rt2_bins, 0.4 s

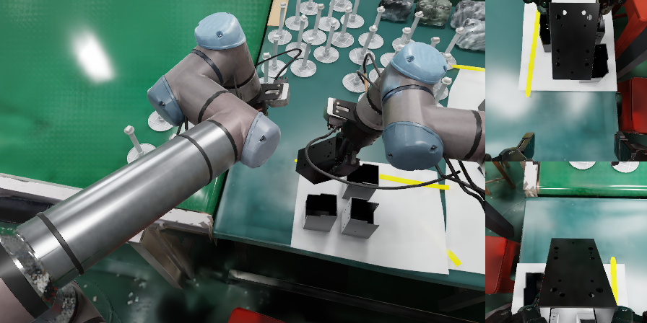R 429 -172 213, 4 24 -97, 98 -18 0, 63. L 459 -7 235, -5 -25 -97, -98 18 0, 87. Camera 9 8 880, 53 4 -85, 2 -100 -4

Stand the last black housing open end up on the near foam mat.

0 135 127 111 101 132 128 184 132 146 128 132 114 100 1
